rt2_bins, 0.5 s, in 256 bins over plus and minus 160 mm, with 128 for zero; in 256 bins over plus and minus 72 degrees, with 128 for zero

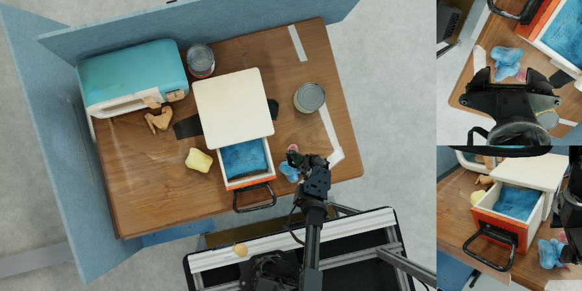R 225 -108 73, 14 8 -99, 83 54 16, 51. Camera 264 67 1071, 5 -1 -100, -22 -98 0

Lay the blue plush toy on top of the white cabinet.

0 131 130 100 128 128 127 0
